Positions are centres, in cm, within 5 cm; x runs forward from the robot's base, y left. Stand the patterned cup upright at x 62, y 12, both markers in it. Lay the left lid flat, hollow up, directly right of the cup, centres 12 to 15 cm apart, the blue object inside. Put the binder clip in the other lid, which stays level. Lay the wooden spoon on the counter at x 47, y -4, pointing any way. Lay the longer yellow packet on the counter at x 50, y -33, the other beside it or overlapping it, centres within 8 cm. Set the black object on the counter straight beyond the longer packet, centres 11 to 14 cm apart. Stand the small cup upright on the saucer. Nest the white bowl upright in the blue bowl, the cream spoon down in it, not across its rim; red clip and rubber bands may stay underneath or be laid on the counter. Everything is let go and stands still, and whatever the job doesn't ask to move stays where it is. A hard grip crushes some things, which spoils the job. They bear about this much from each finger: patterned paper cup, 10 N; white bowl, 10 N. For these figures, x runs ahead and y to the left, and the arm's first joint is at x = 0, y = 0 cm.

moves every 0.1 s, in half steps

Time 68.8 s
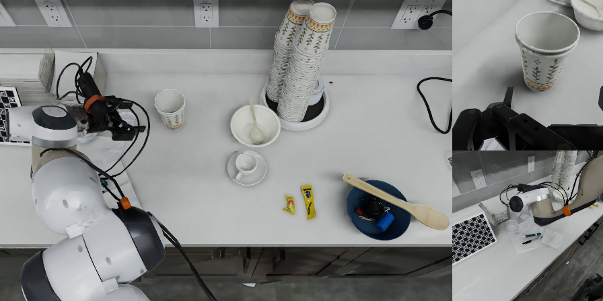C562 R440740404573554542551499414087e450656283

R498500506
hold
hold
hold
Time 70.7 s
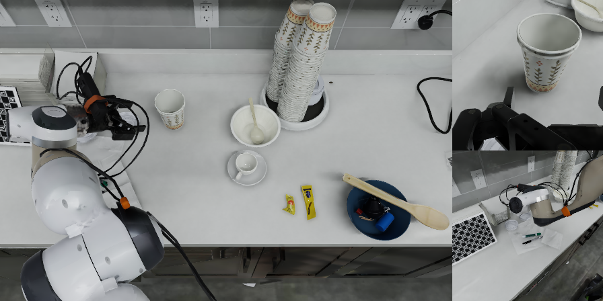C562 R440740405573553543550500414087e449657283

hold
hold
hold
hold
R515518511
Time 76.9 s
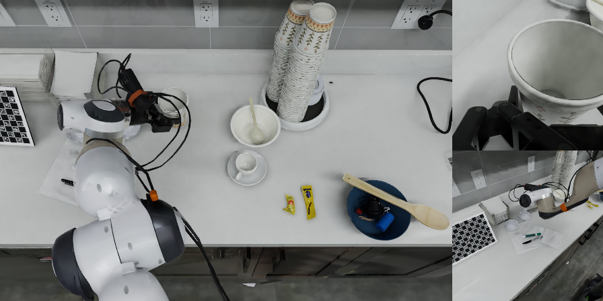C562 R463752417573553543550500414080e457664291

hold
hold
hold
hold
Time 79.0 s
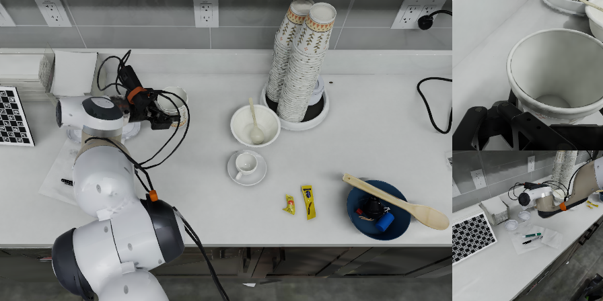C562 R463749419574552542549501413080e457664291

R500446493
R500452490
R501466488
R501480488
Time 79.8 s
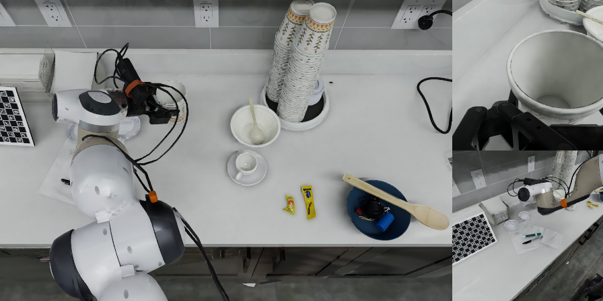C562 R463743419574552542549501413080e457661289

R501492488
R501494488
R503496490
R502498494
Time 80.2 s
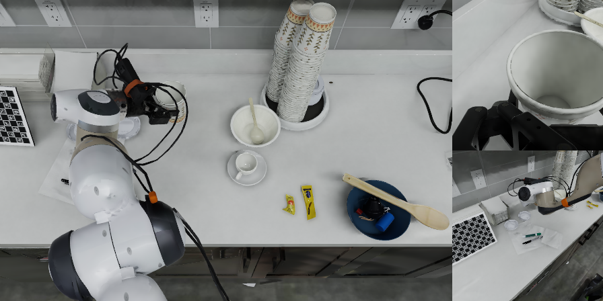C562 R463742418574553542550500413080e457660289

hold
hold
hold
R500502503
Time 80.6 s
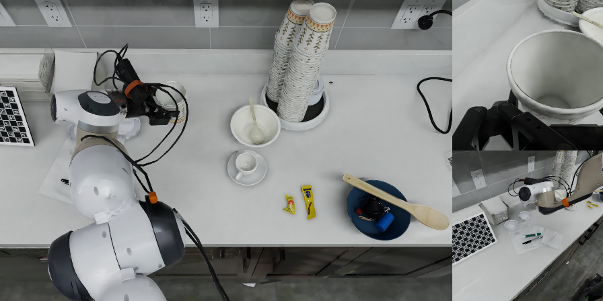C562 R463742417574553542550500413080e457659288

R499502504
R499502504
R499502504
R499502504
R499502504
R499502504
R499502504
R499502504
R499502504
R499502504
R499502504
R491502481500504500500
R486502458500508500500
R480502433500512500500
R479498410501516498500
R477492396502520497500
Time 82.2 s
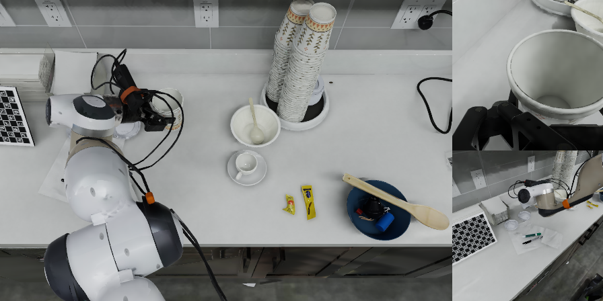C562 R460744411574554539546500411080e456658287

R479488390502520497500
R480486389501520496500
R484488389501520496500
R487492389501520496500
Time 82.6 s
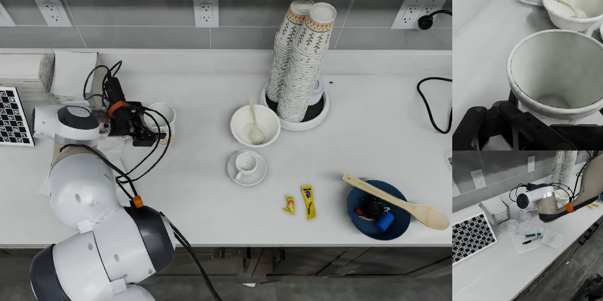C562 R455744398577555532538499408080e454654283

R489494390502520497500
R489496393504520495500
R490496401504518495500
R495494419504514495500
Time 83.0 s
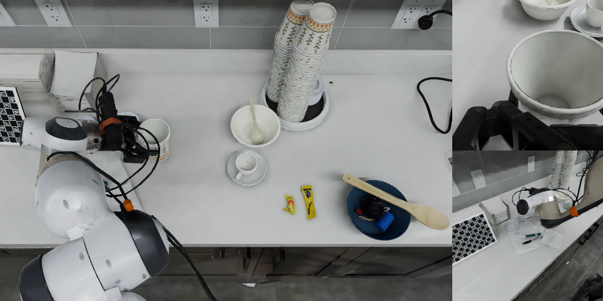C562 R451746386580555526531499405080e452651280

R500500436504512495500
R503504448504510495500
R506508455502508497500
R507506463501508496500
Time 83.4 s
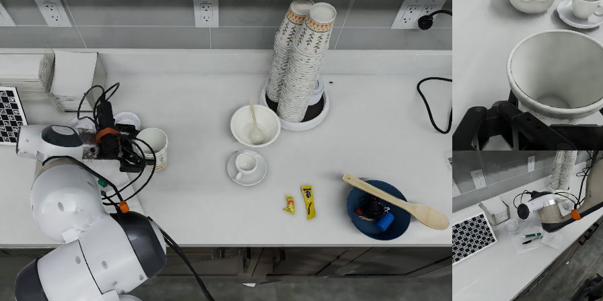C562 R450749380580555523528499404080e452650279

R507504470502506494500
R507504478504504495500
R506506482504504495500
R506506485504504495500
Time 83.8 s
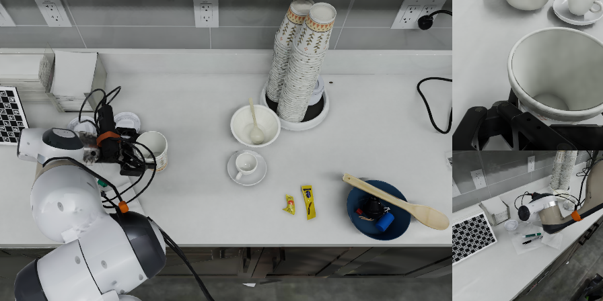C562 R451750379581555522527499404080e451650279

R505508486504504495500
R504510488
R503512490
R502508491
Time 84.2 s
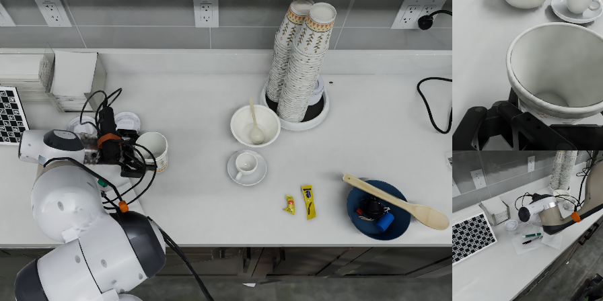C562 R451752378581554522526499404080e451651279

R503504492
R502500494
R502498494
R502498494502502497507
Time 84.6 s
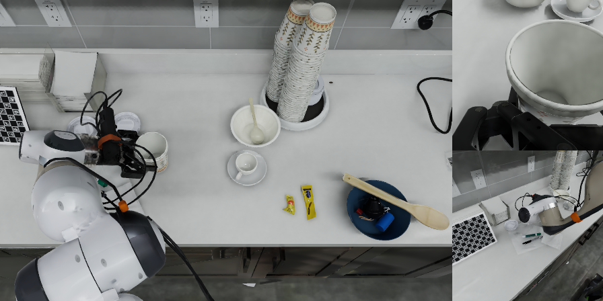C562 R451752378581554521526499403080e451651279

R502498494502502497507
R502498494502500497506
R502498494
R504498495
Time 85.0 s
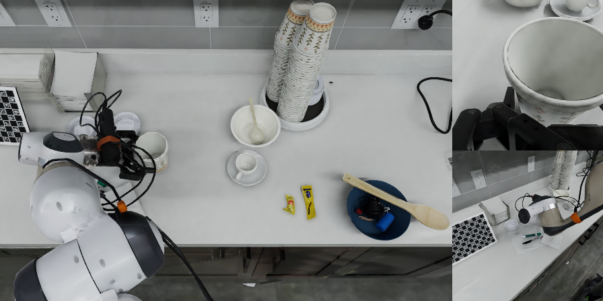C562 R451753377581554522526500403087e451651279

R504496498
R504494501
R504494501
R503496502
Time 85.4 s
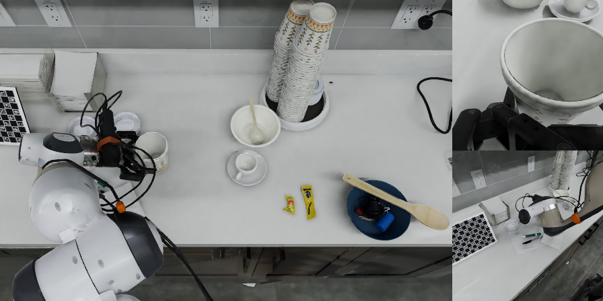C562 R451753377582553522526500403087e450651279

R502496501
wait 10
R478500493
R454500489
R433500483
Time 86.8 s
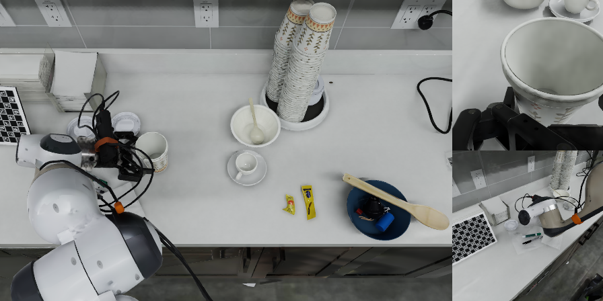C562 R449752376582553523527499404087e450650278

R418498480
R421496482502510511460
R429498485503518522460
R437496488502524534460
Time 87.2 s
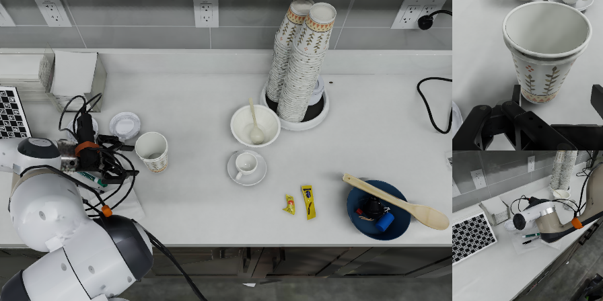C562 R437749372580556523526502403069e447650276

R444492491504528542460
R445492490503528547462
R446496493503528550473
R451504496504528552483
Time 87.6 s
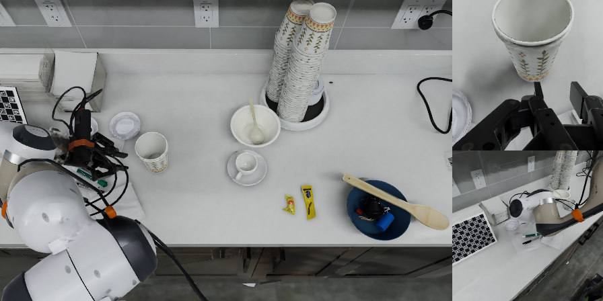C562 R430747370570570514513507401030e450648275

R455510497505528554493
R458512499505528554500
R460512498507528555500
R459512492507528555500
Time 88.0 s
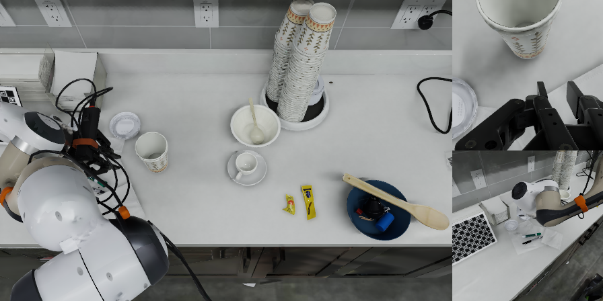C562 R425747369554584508498511401027e454644275

R458510489507528555500
R457508488507528555500
R455506487507528555500
R455504487507528555500
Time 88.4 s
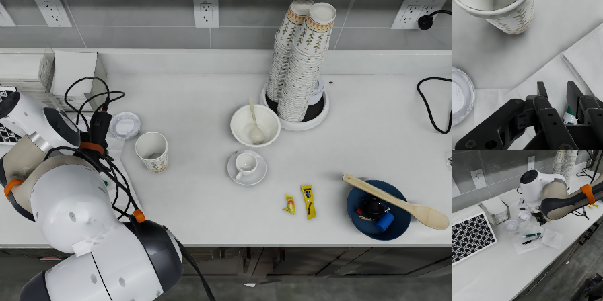C562 R419748368533594505483511402027e460640272

R455502487505528554500
R454502489507530552500
R454500489507528552500
R465498494506522539500
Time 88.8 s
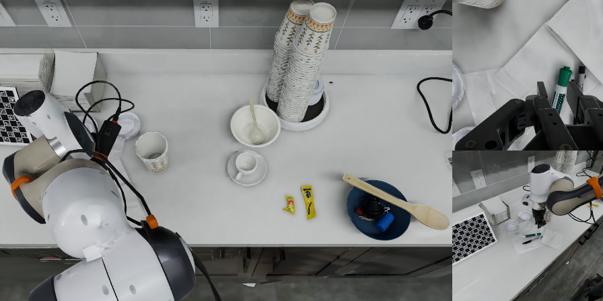C562 R412749365511599505469508405027e464637269

R471498496507520535500
R471496499506520532500
R473496500506520532500
R478494503504516528500
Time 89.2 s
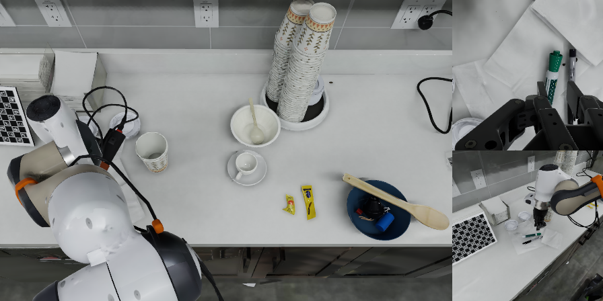C562 R408749363498600506462505408027e467634267

R479494505505516526500
R480492507505516526500
R478492506506514529500
R484492508505512524500
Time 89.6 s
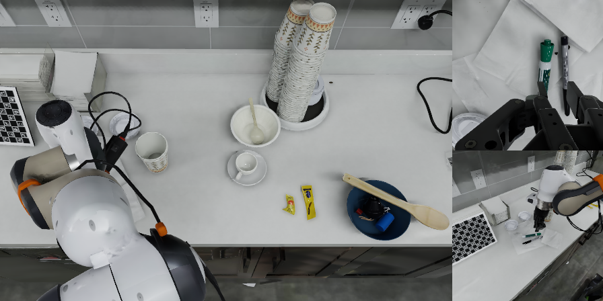C562 R405749362488599507455501411027e468633266

R490492510504508518500
R496490512503504512500
R497490515505502511500
R497490518506502509500
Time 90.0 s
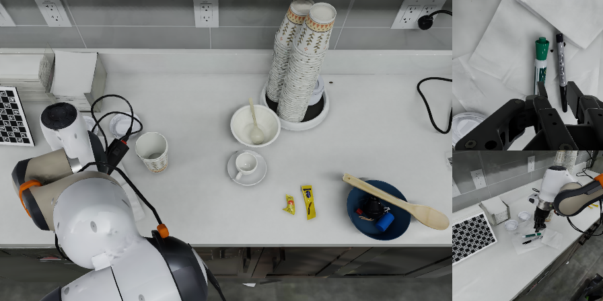C562 R404749362485599508454500411027e469633265

R499490519504502508500
R499492514502502507500
R500496510
R498498506
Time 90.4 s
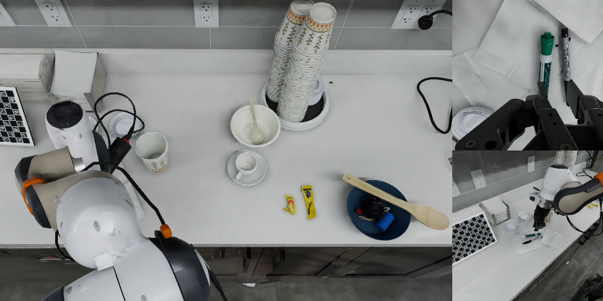C562 R405748364482598509453500412027e469633265

hold
hold
hold
hold
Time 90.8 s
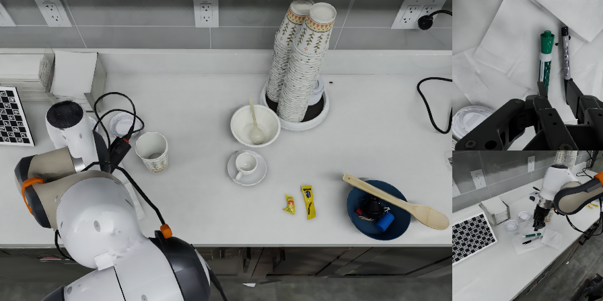C562 R404748364482598509453500412027e469633265

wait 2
R506520499
R511540498
R516560499
R517568500
R515560503
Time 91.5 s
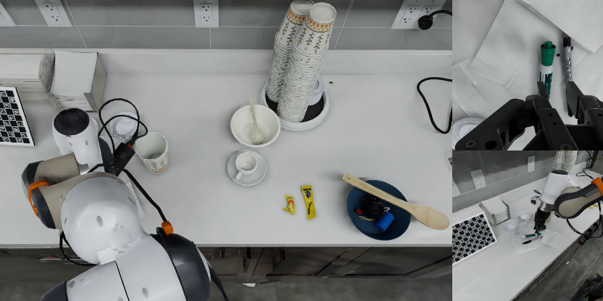C562 R406754363481598509452499412027e469634267

R510552507
R505542506
R502534507
R502530507
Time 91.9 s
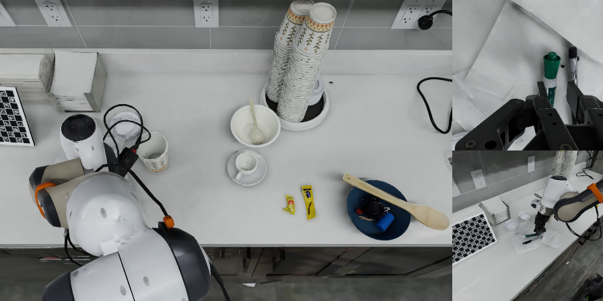C562 R406760362481598509452498412027e469636270

R502528507
R504526508
R505526506
R505526506
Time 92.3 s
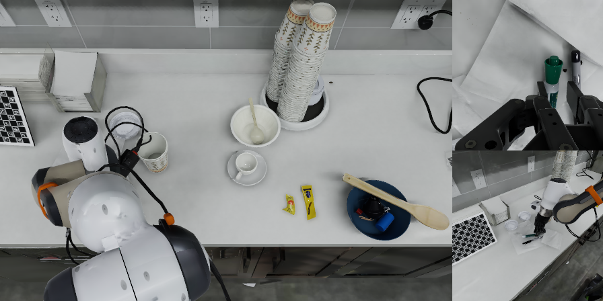C562 R406762363480598509452498412027e469637271

R504524505
R502522507
R502518507
R502514507
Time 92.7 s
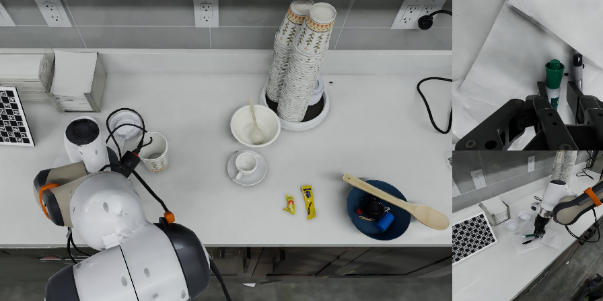C562 R406764362480598509452498412027e469638272

R504512508
R504510508
R502508507
R499506504
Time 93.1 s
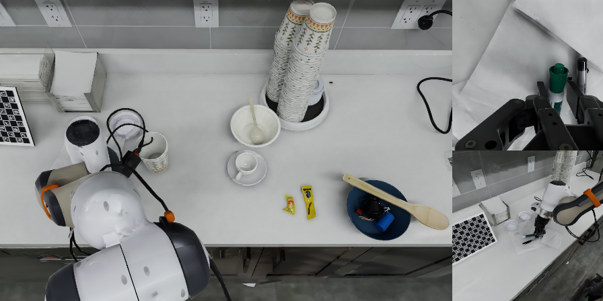C562 R407765363481598509453499412027e469638272

R498504503
R498500503
R498498503
R498498503
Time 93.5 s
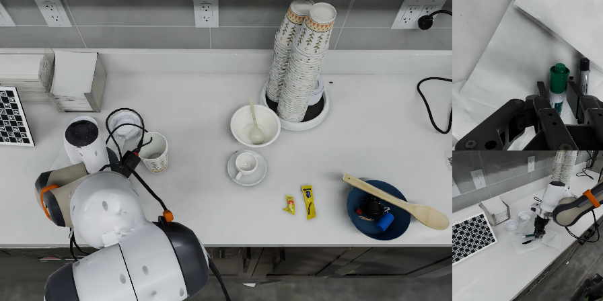C562 R407766363482598509453500411027e468638273

hold
hold
hold
hold
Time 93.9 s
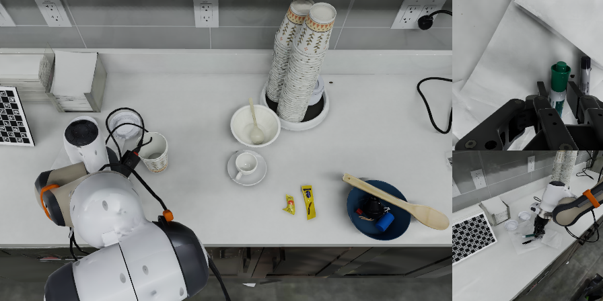C562 R407766363482598510453500412027e468638273

hold
hold
R501500498500502500473
R501500498500502500473
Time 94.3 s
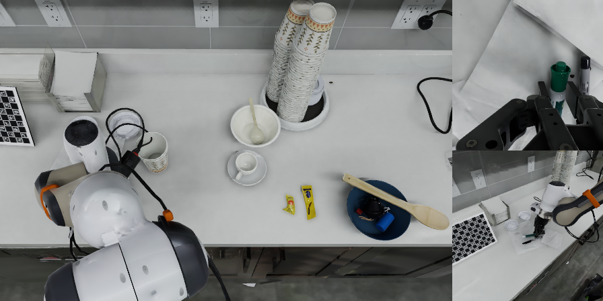C562 R407766363482598510452500412021e468638273

R501500498500500500475
R501500498500500500483
R501500498500500500483
R501500498500500500483
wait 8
R503472500
R504444498
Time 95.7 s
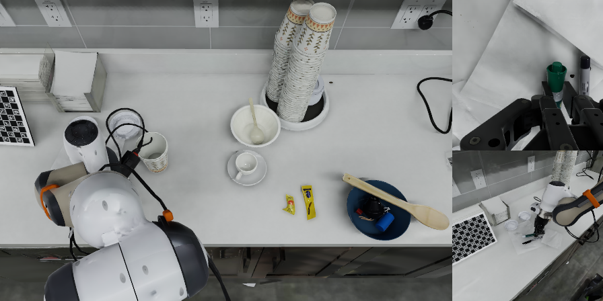C562 R407765364482598510452500412017e468638272

R518408499495498489490
R532378494489496477490
R548362493484494464490
R555360496483492455490
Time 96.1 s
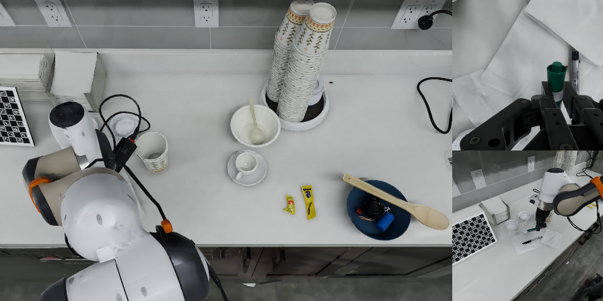C562 R411751363492600505455501411017e469634267

R557368497483492453490
R557378500481492451490
R552390503478492452490
R547398507478492452490
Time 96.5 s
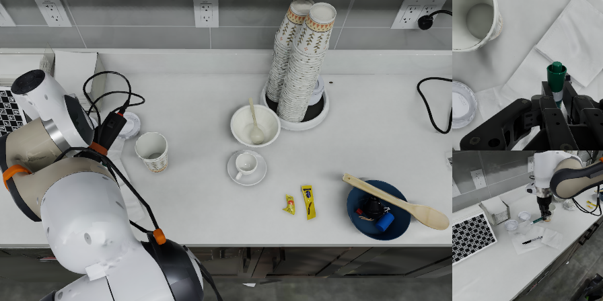C562 R421732362518598497460504408017e466633265

R538408513478494452490
R530420517478494452490
R537434517480494456490
R545442516480494460490
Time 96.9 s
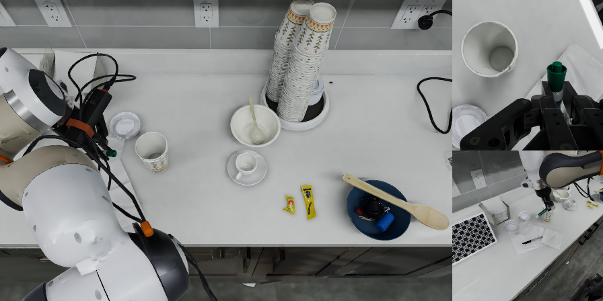C562 R428719362541590490464506407017e462637269

R559458521480494463490
R570466526479494467490
R573474536479492467490
R571478542478492466490
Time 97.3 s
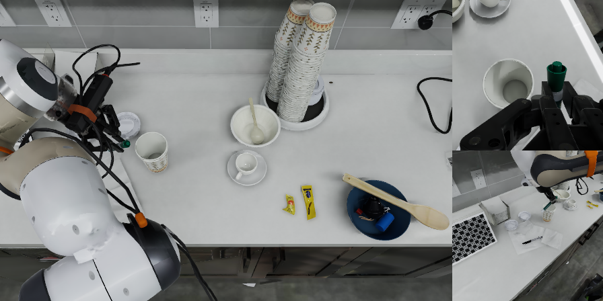C562 R439713365558580485467506406017e458643274

R569482545479492467490
R565486547481492469490
R563488546480492470490
R566488546480494470490
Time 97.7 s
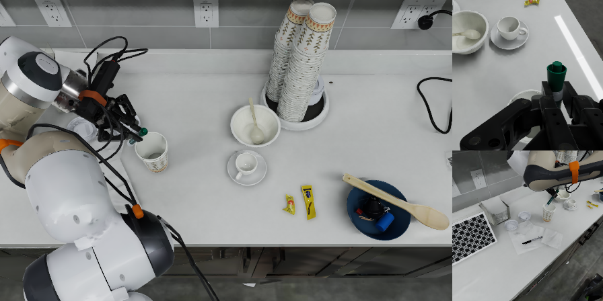C562 R450711372572568483472505404017e454651280

R556508541482494474490
R547528537482496477490
R527550525485498487490
R511564515488500493490
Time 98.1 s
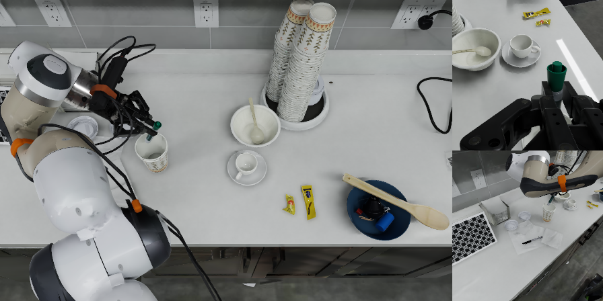C562 R458715377579558481474503404017e452659285

R500570507490500497490
R495570506493498500490
R492574507
R491574508
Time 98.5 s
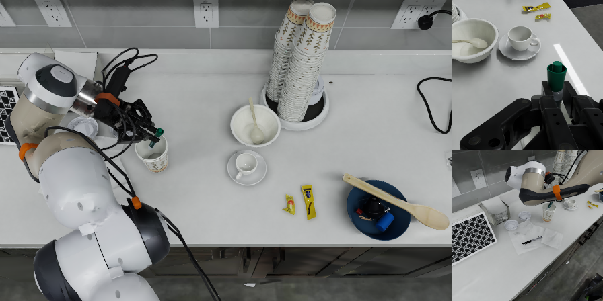C562 R457725378580556479475501403017e451663288

R494558505
R496552502
R496546502
R497544500
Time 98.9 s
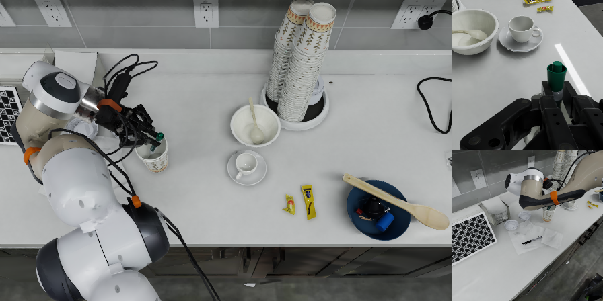C562 R457732378581556480475501403017e450666289

R497540500
R498538499
R498534499
R497530498
